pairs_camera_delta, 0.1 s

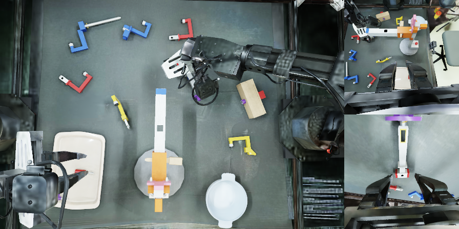R 30 -160 691, -13 -8 99, -89 45 -8, 65. L -182 101 448, 61 0 79, 3 100 -3, 25. Camera 699, 5 -7 -100

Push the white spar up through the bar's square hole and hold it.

R: position x=+4 y=+3 z=+5 rotation rx=-0.9 ry=+0.8 rz=+0.5 grip=+1 | L: position x=+0 y=+0 z=+0 grip=+1
